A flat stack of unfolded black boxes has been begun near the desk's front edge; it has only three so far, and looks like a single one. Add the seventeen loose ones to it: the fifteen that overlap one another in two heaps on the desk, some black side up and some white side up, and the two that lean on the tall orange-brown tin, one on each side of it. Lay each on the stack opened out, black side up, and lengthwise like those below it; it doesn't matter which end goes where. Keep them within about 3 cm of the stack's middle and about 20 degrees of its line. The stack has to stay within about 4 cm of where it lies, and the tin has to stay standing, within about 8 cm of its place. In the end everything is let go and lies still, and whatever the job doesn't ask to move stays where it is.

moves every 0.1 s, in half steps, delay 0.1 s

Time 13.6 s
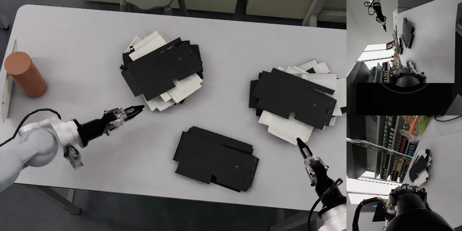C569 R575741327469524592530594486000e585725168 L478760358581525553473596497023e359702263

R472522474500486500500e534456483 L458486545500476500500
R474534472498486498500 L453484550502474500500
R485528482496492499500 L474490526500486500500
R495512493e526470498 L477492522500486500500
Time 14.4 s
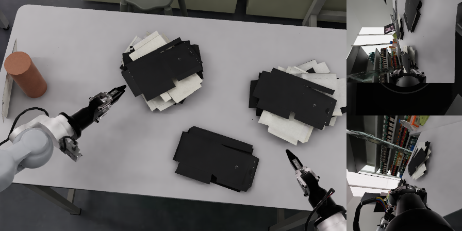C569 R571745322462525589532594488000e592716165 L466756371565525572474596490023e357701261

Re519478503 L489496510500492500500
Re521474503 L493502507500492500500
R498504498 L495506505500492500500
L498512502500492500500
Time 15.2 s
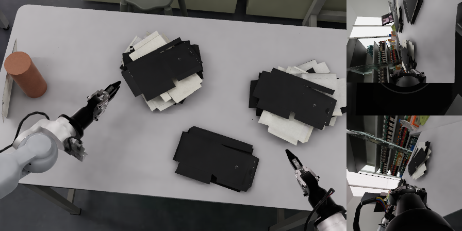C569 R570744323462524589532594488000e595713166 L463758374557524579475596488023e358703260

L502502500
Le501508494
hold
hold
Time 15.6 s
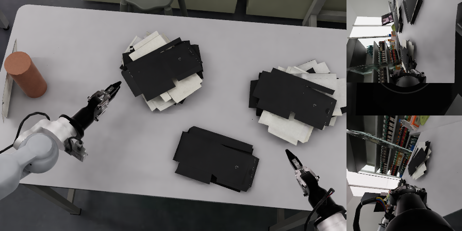C569 R570745322461524589532594488000e596712166 L463758374557524579475596488023e358704260

hold
hold
hold
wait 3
R504496501501504504524 L503506506
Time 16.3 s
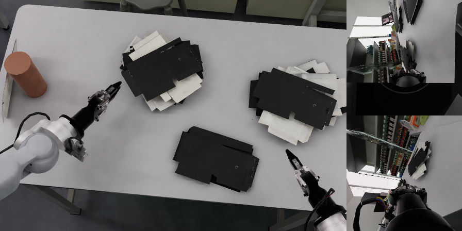C569 R570745322462524589532594488000e595712166 L463758374557524579475596488023e359705260

R507492503501508506524 L506514511504500501500
R528510514500518512520 L508516515
R546524525500524516506 L508518513504502501500
R535522521500518510500 L505512507
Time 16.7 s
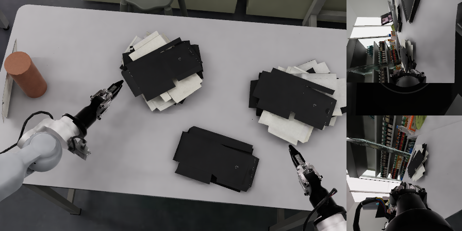C569 R574746324468522592525596486023e594714166 L464761376557523579474596490023e360707261

R538518523501516510500 L508506515
R549520529504518512500 L515500522
R551526529502518512500 L517498522
R553524528502518512500 L513500518
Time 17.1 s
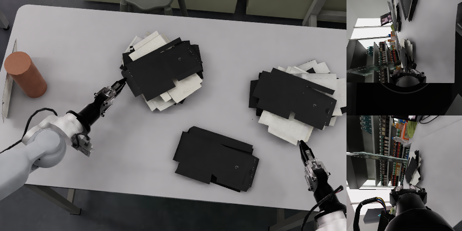C569 R583751329478519596515597484023e590721168 L466762380557523579474596491023e363709264

R557526532504522514500 L513500518
R553526528504520512500e472544526 L513500516
R549528529504520514500 L507500509500500500477
R557530532504524516500 L501500504500500500477
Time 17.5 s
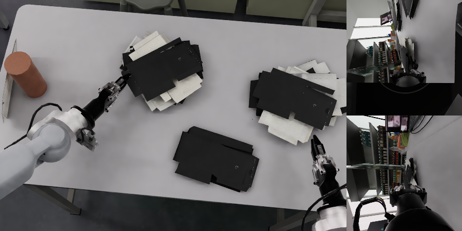C569 R595757335492516598503599485023e585729173 L469762383557522579474596491016e365710266

R540524524504518514500 L500500500500500500485
R520530515503512508500
R514542510503510506500
R505534505501506504500 L500474500
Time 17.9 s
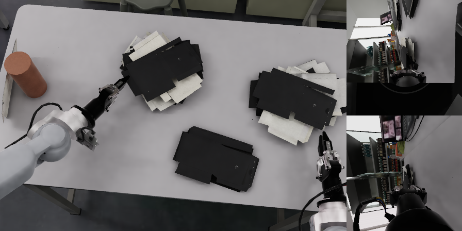C569 R601762338501513599495599487023e581734177 L469762383557523579474596491000e365710266

R503512504 L500448500
R501496504 L498422502
L499414504
L500422502
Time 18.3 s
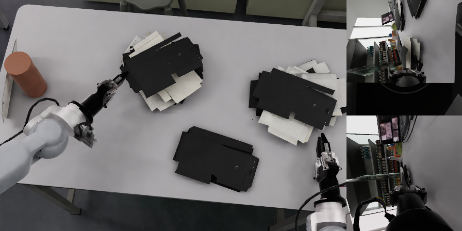C569 R602766338503514599494599487023e579736178 L469751383557523579474596490000e363706266

L505430495502510498500
L508434489502518498500
L516460473502528498500
L532488455499534496500
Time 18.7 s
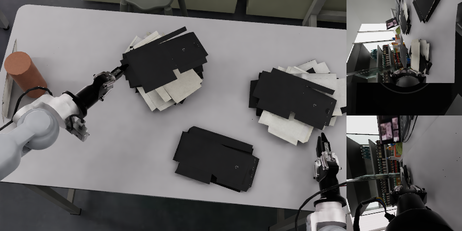C569 R601765339503513599494599487023e579736178 L472739379568522570475597495000e360702265

L534512446498534498500e501506496
L534514446500532498500e504510499
L528506459499522496500
L530510457498522498500
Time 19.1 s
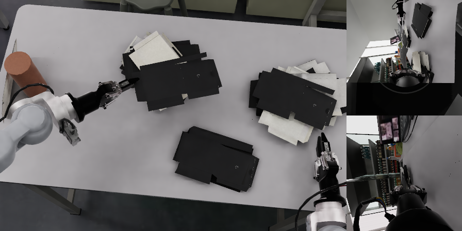C569 R601765339503513599494599487023e579736178 L479741369581521555475597499000e360702265

L538512446498528498500
L532510457500524498500
L532510457500524498500
L535512452498526498500
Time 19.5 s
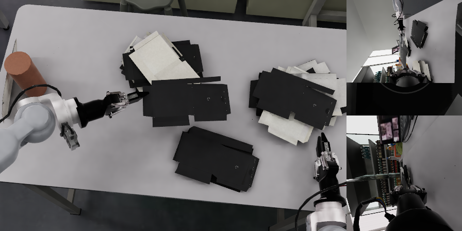C569 R601765339503513599494599487023e579736178 L485743359590521539477597502000e362703267

L534510456498524498500
L527510466500522498500
L522508470500520498500
L518508475498518498500
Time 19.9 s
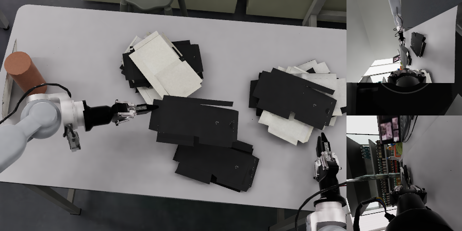C569 R601765339503513599494599487023e579736178 L492745350595520523478598505000e365704270

L515506480498514498500
L510506488500510498500e507484521
L507508491500508500500e508480523
L503514495500508502500
